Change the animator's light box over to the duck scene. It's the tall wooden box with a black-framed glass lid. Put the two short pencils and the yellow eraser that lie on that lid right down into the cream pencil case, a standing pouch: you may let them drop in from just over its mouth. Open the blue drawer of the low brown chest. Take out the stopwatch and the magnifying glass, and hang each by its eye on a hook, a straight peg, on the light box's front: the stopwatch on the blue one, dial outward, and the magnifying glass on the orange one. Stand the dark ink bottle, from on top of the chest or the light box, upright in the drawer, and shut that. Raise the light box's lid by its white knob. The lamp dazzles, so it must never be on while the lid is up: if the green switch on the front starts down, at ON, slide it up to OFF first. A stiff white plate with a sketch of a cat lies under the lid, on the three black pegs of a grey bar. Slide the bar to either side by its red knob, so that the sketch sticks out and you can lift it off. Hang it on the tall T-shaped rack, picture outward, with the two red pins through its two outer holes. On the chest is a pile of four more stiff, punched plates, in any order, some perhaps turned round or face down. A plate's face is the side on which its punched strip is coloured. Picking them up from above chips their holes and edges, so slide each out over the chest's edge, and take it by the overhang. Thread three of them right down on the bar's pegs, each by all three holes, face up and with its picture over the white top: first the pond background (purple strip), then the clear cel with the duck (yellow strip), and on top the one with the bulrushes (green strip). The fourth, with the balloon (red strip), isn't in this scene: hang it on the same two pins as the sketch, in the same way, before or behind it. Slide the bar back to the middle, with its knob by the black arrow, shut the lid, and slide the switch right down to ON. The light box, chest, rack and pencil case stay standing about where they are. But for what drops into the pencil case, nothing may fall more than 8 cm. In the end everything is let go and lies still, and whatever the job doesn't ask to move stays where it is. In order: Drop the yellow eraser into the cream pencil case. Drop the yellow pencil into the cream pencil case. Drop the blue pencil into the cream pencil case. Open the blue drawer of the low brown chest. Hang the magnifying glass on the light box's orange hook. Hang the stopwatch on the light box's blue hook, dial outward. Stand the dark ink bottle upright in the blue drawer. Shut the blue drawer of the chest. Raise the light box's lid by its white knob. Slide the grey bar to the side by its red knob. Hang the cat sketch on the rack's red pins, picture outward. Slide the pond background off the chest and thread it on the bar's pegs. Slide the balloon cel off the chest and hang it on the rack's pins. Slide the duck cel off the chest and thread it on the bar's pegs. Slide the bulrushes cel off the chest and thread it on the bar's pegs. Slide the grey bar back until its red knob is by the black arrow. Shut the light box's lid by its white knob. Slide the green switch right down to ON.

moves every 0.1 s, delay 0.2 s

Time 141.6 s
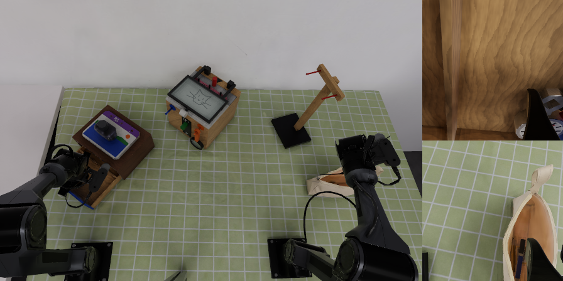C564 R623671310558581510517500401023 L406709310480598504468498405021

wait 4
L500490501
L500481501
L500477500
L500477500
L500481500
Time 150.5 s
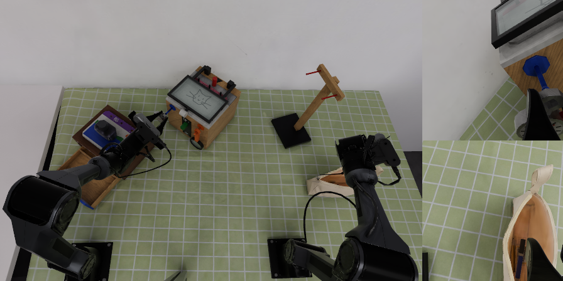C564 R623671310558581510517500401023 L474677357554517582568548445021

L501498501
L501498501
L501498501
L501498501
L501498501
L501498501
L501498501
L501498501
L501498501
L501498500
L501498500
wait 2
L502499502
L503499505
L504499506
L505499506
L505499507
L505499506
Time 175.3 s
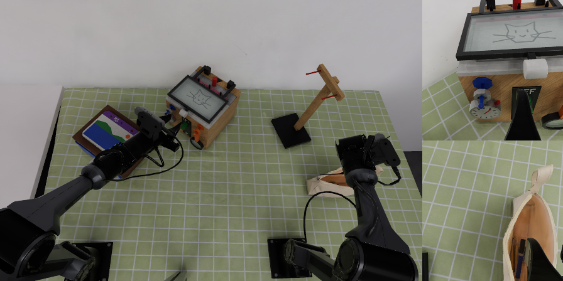C564 R623671310558581510517500401023 L484666346557532576580500440037

L503497503
L503496502
L503496501
L502496501
L503496501
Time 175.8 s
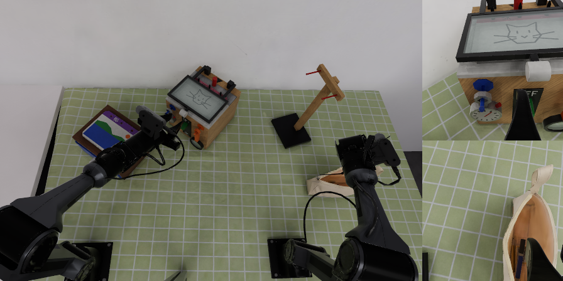C564 R623671310558581510517500401023 L485665347557531576580500440037

L503496501
L503496501
L502496501
L502497501
L502496501
L502497501
L502497501
L502496501
L502497501
L502497501
L502497501
L502497501
L502497501
L502496501
L502496501
L502497501
L502497500
L502497500
L502497500
L502498500
L506499506501500498494
L510501513501500498494
L511502515501500499495
L511502513
L509501510
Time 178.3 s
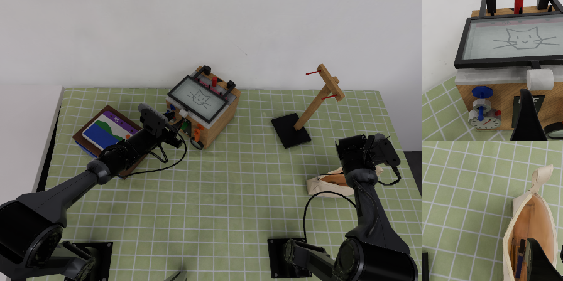C564 R623671310558581510517500401023 L487666350557531576580499440030

L507501508
L505500506
L504500504
L503499503
L503499503
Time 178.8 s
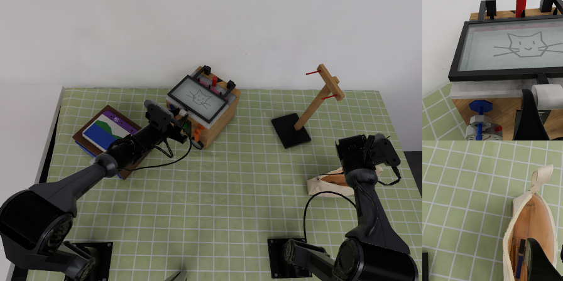C564 R623671310558581510517500401023 L490667353557530576580499440029

L502499502
hold
hold
hold
L501500500500500499495
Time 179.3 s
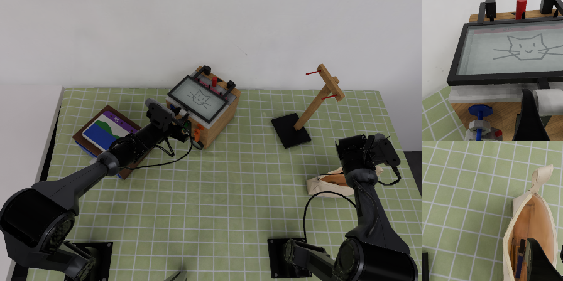C564 R623671310558581510517500401023 L490667354557530576580499440029

L500500501500500499495
L500500500500500499494
L500499500500500499494
L500499500501500500494
L501499500500500500494
L501499499500500500494
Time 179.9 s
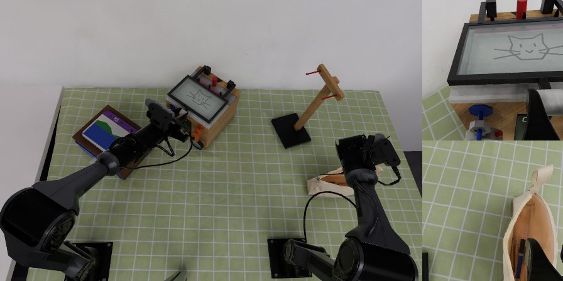C564 R623671310558581510517500401023 L490667354557530576580499440020

L501499499500500499495
L501499500500500499495
L501499499500500499507
hold
hold
hold
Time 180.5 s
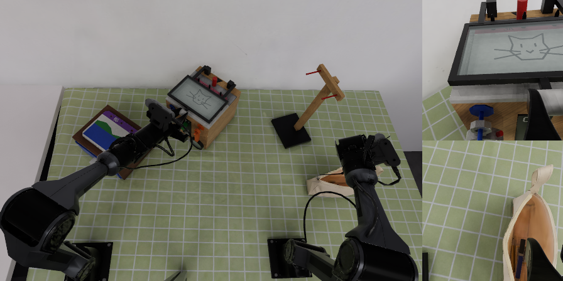C564 R623671310558581510517500401023 L490667354557530577580499440020

L501486499503500497500
L501473499505500495500
L502462501507500494500
L503450502510501492500
L506441505512501490500
L508436507513501489500
L511433511515501488500
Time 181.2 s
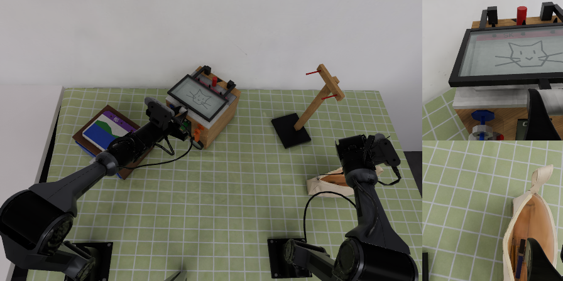C564 R623671310558581510517500401023 L490662354557527577580500441020

L513432514515501487500
L516437517515501487500
L517447518513501489500
L517457518511501490500
L517462519510501491500
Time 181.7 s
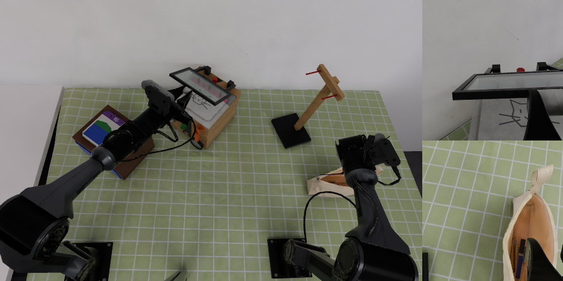C564 R623671310558581510517500401023 L494641360559507580580500440020

L518466520510501492500
L518468521509500492500
L519471522509500492500
L520473522508500492500
L521476523508501492500
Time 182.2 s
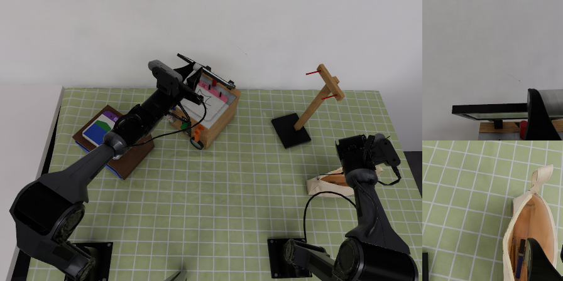C564 R623671310558581510517500401023 L502628370559490580580500440020

L521479524508501493500
L522481525509501493500
L522484525509500493500
L522487524508500493500
L521490523507500493500
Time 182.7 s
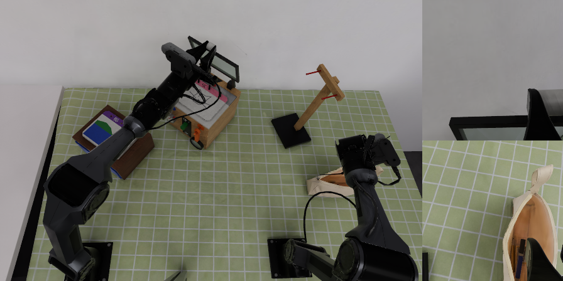C564 R623671310558581510517500401023 L510621381558476578580500440020

L518492520506501494500
L517494518506501495500
L514496514504501496500
L512497512503500497500
L509497508502500498500
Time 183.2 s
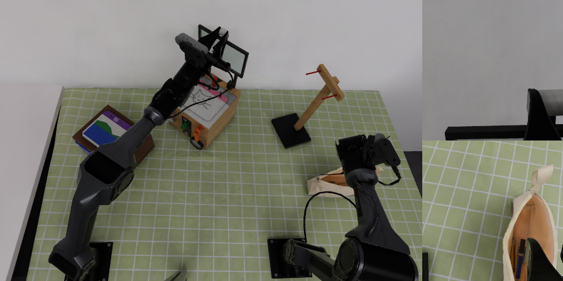C564 R623671310558581510517500401023 L518619391556464575580500440020

L508498506502500498500
L506498504
L505498503
L504498502
L503498501500501499500
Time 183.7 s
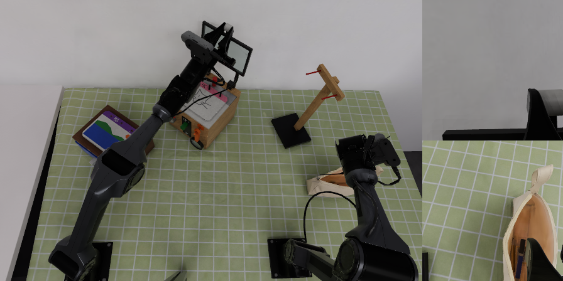C564 R623671310558581510517500401023 L520619395555460573580500440020

L502498500
L502498499
L501498499
L501498498
L501498498
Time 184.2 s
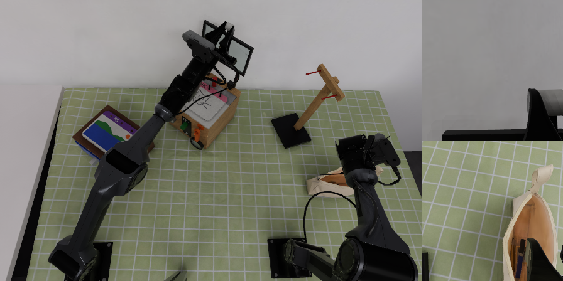C564 R623671310558581510517500401023 L521619395555459573580500440020

L501498498
L501498498
L501498498
L501498498
L501498498
L501498499
L501498499
L501498499
L501498499
L501498499
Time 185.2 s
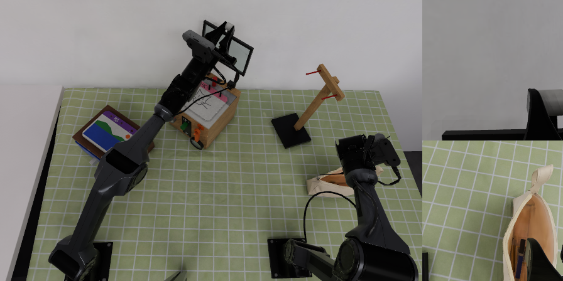C564 R623671310558581510517500401023 L521619395555460573580500440020

L501498499
L501498499
L501498499
L501498498
L501498498
L501498498
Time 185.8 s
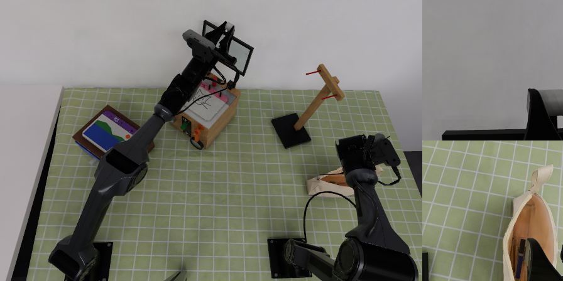C564 R623671310558581510517500401023 L521619396555460573580500440020

L501498498
L501498498
L501498498
L501499499
L501499499501500500515
L501498498501500500515
L499499499501500500508
L496499502
L496499502
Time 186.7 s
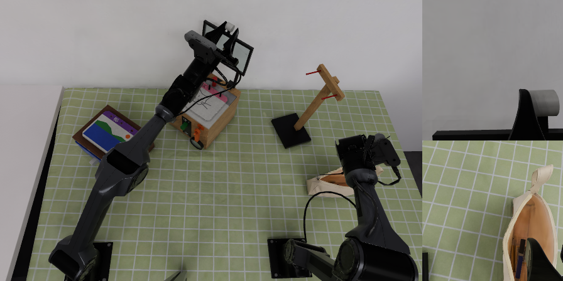C564 R623671310558581510517500401023 L522619395556460573579499439034

L496499502
L488507493499498502500
L480516483497497504500
L475531478486495512500
L473542479477494519500
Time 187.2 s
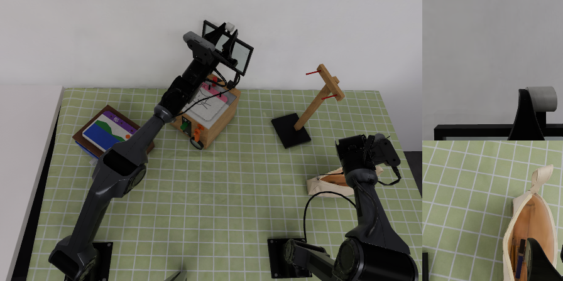C564 R623671310558581510517500401023 L520621392556463574579496439034

L477549484471495525500
L480555488468496528500
L483560490470499528500
L484562489472501527500
L486555488477504523500
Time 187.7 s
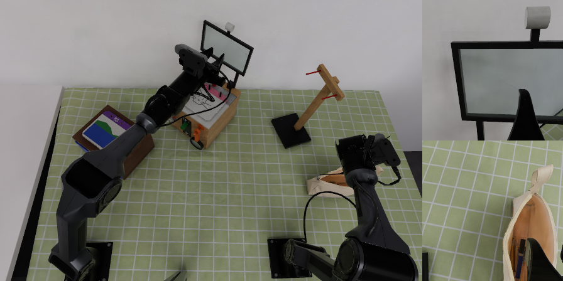C564 R623671310558581510517500401023 L513637383556509583583496444034

L486548489480504518500
L487536493486503514500
L487529498489502511500
L491522505493501508500
L494519510496500506500
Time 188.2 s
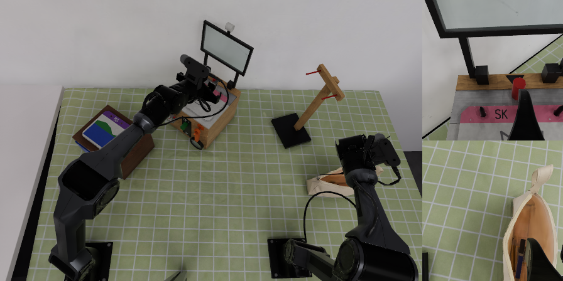C564 R623671310558581510517500401023 L511655376555543572580497440034

L496517512498500505500
L497514513499500504500
L496511512500500504500
L495509510500500504500
L494508509500500504500
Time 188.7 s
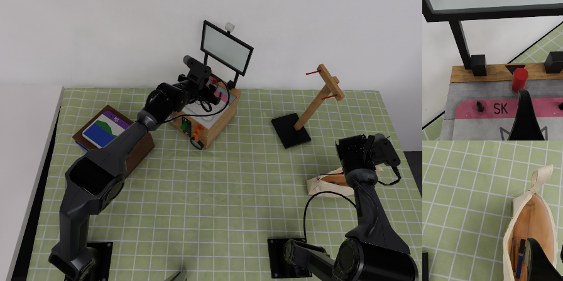C564 R623671310558581510517500401023 L512658378554547569580497440034

L493508508500499504500
L493508508500499503500
L492508507500499503500
L493508506500500503500
L493507506500500503500
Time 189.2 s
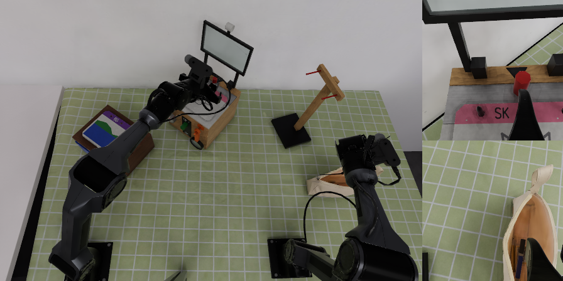C564 R623671310558581510517500401023 L513659379554548569580497440034

L493507506500500503500
L493507506500500503500
L493507506500500503500
L493507506
L493507506
L492506506
L493505505
L495503504
L497502502
L497502502
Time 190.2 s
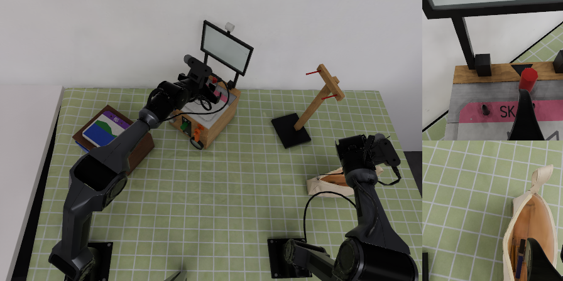C564 R623671310558581510517500401023 L512660380553549569580498440034

L497502502
L497502502
L497502502
L497502502
L497502502
L498502501
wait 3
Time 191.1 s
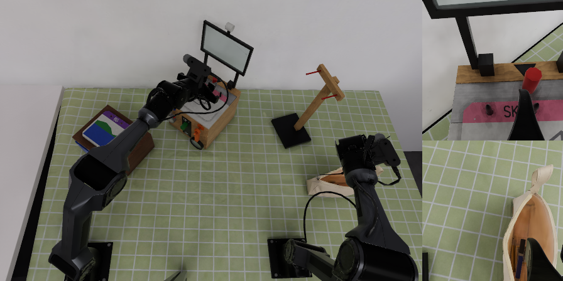C564 R623671310558581510517500401023 L511660380553549569580499440034

L504506507
L508510513
L509511515
L508511514
L506507511
L504504509
L502502506
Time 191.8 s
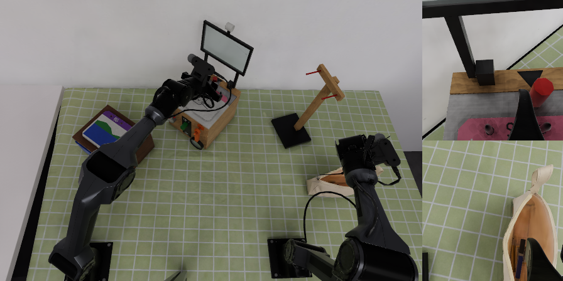C564 R623671310558581510517500401023 L514665385553549569580499439034

L501501505
L501500504
L500500504
L500499502
L499499502
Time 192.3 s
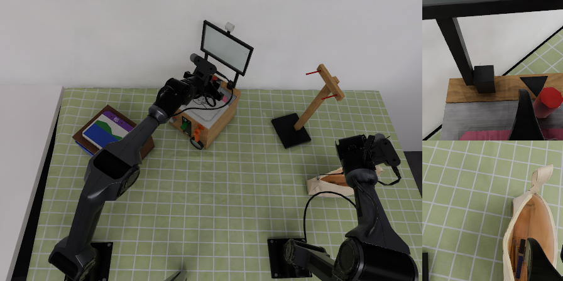C564 R623671310558581510517500401023 L515667387553549569579499439034

L499498501
L499498501
L499498501
L499498501
L499498501
L499498501
L499498501
L499498501
L499498501
L499498501
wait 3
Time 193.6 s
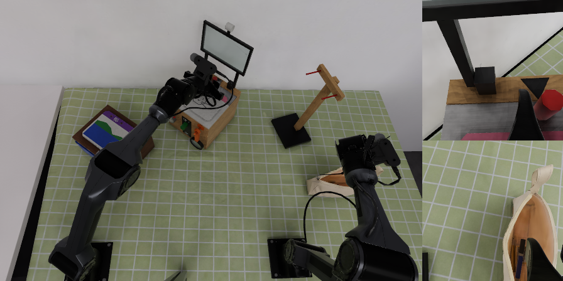C564 R623671310558581510517500401023 L515666387553549569580499440034

hold
L500500500500499500495
L500500500500499500495
L500500500500500500490
L501500499500500500490
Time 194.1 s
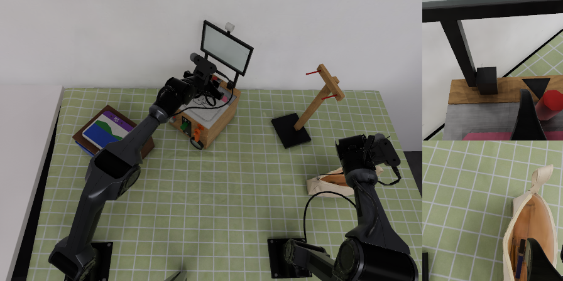C564 R623671310558581510517500401023 L515666388552549570580499440030

L501500499500501500490
L501500499500501500490
L501500499501501501491
L501500499500500500493
L501500499500500500495
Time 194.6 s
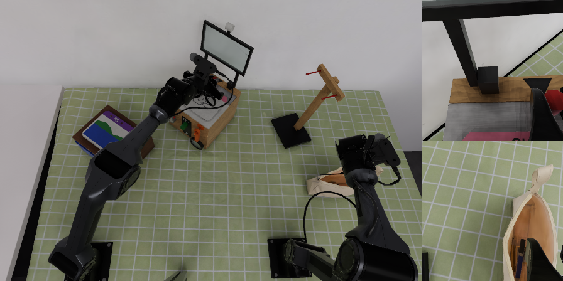C564 R623671310558581510517500401023 L515666388552549570580499440015

L501500499500500500495
L501500499500500500505
hold
hold
hold
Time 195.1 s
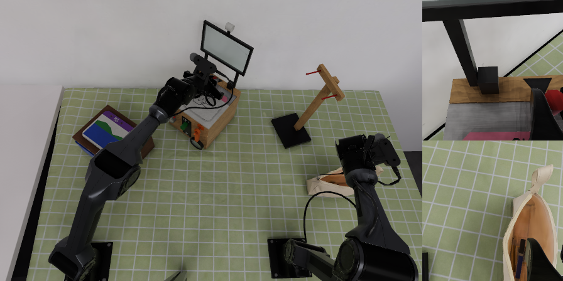C564 R623671310558581510517500401023 L515666388552549570580499440015

L509500493
L517500487
L521500483
L527500479
L527500479
L525500481
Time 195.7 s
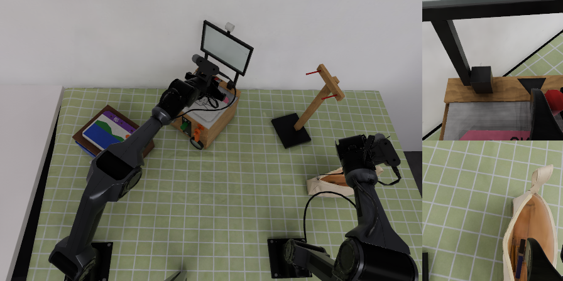C564 R623671310558581510517500401023 L517666386550550571581500442015

L521500484
L518500486
L516500488
L514500489
L513500490
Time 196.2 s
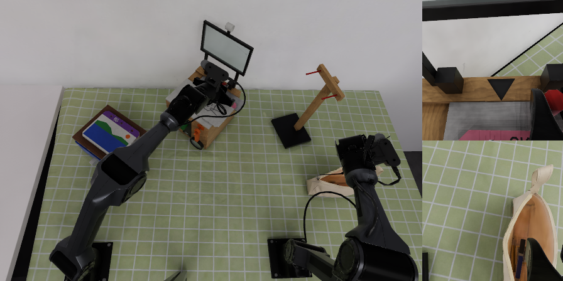C564 R623671310558581510517500401023 L523666381550550571582500442015

L512500491
L511500492
L510500493
L509500493
L509500493
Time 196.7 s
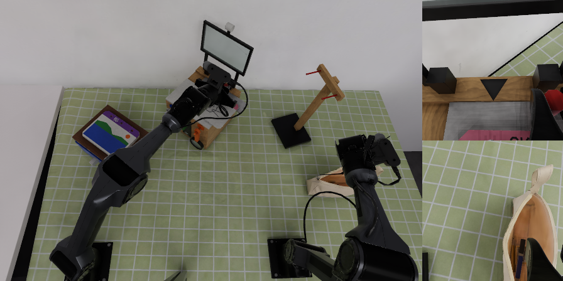C564 R623671310558581510517500401023 L524666381550550571582500442015

L509500493
L509500493
L509500493
L509500493
L509500493
L509500493
L507500495
L507500495
L507499495
R481497505504494508500 L507500495500502500518
R462493510507489517500 L507499495500502500518
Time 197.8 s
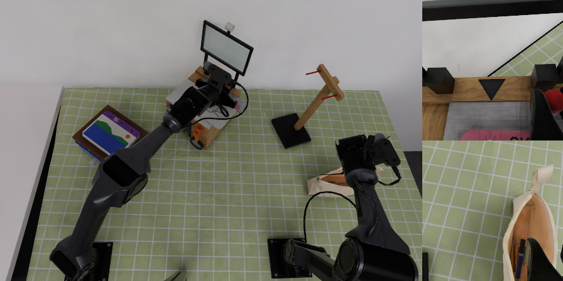C564 R623671310558581510517500401023 L525666380550550571582500442015

R441488518511480526500 L494492489502502500510
R428486522513475531500 L479486485503502501500
R421484525514471532500 L472480473513509507500
R418483525515470531500 L468476466523516512500
R419479524516470530500 L474478461532521515500
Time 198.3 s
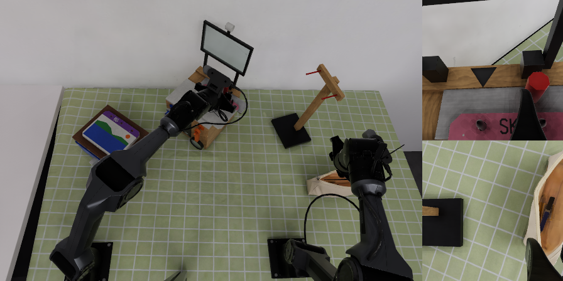C564 R601667315523592532538522410023 L522665373552550569579503438032

R420476524517470529500 L482483457537523517500
R422472523519470529500 L490487460535519515500
R448479516514480520500 L493490469529512512500
R449477515515481520500 L491490467533510514500
R449478514516481521500 L486494463538506516500
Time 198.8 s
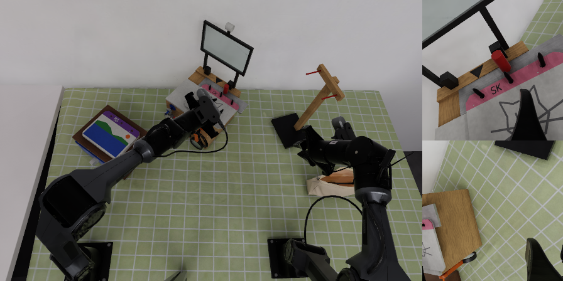C564 R570659324470582549553557438023 L517660354565534568551547428032

R444476515518479524500 L484498459542505519500
R450479514517481524500 L484503465541500521500
R457481513516484522500 L484506473539496520500
R466485510514488519500 L485508484534493519500
R472488507512490516500 L487511491530491518500
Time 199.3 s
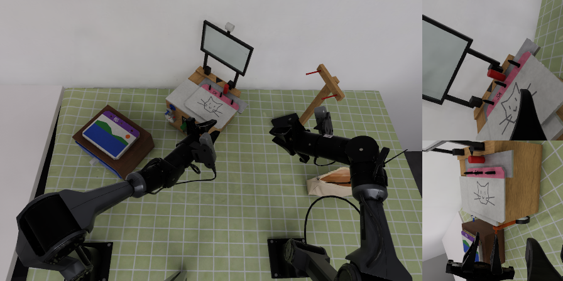C564 R551650329436556553544583466023 L514662336566515574526588459032

R478491505509493513500 L491516499524489516500
R482493504508494511500 L494521503520489515500
R487495503506495509500 L497519508515490512500
R489497503505496508500 L500517511512491510500
R491498502504497506500 L501510514509493507500
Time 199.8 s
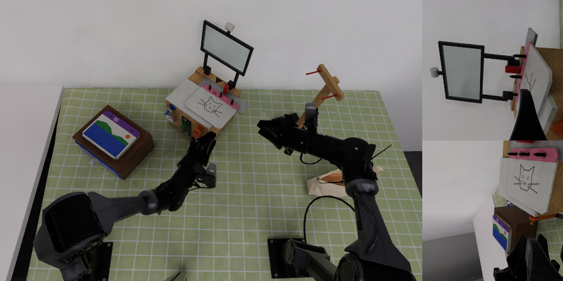C564 R543646332424537553532593482023 L513668333558502582507599493032

R493499501503498505500 L503503516506495504500
R495499501502499504500 L502499516504496502500
R496500500501499504500 L500499515502497501500
R497500500500499503500 L498500513501497501500
R497500500 L496501512
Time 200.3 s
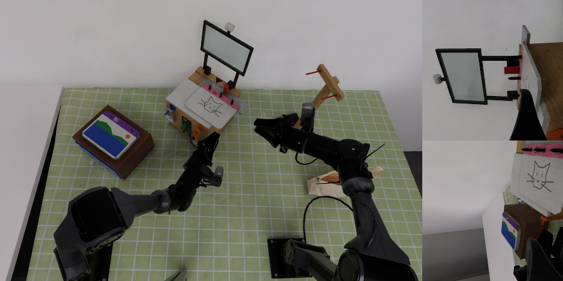C564 R540646332421531553528595487023 L517671336555499584502600500032

R498500500 L496501512
R498500500 L496502511
R498500500 L495503510
R498500500 L494503509
R498500500 L494503509
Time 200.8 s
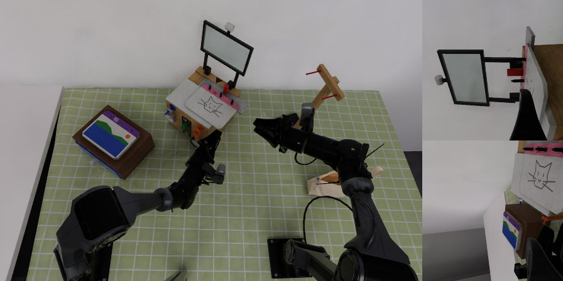C564 R540646332421531553528595487023 L518670337554498584502600501032

L494503509
L494503509
L494503509
L494503509
L495502507
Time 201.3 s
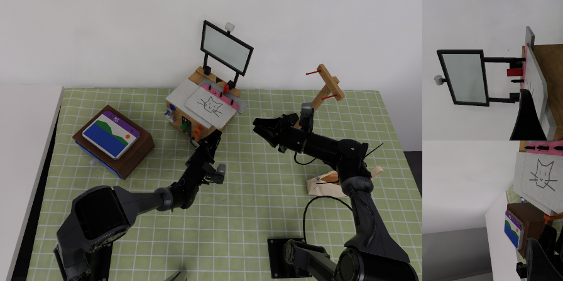C564 R540646332420530552527595486023 L517670338554498584502600501032

L497501504
L498501501
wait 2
L503500508500500500495
L507501515500500499495
L509500517
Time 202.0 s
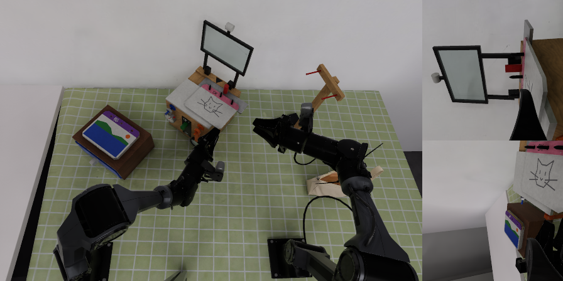C564 R540646332420530552526595486023 L516671339553499585501600500031

L510500514
L509500510
L508500508
L505500506
L504500505
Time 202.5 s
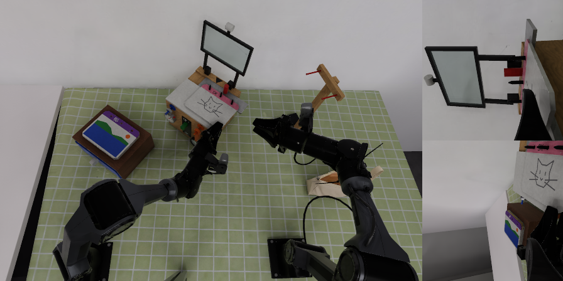C564 R540646332420530552526595486023 L519672346552499585502600500028

L503499503
L503499503
L503499501
L502499501
L502499500
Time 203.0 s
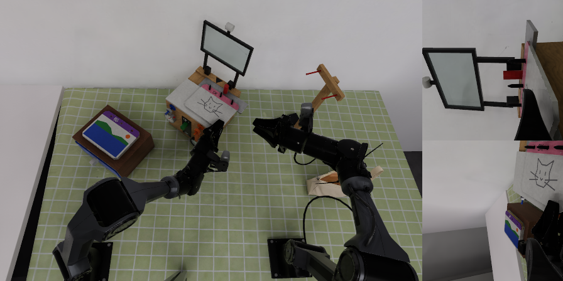C564 R540646332420530552526595486023 L520672347552499585502600500028

hold
hold
hold
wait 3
L500500500500500500472
L500500500500500500472
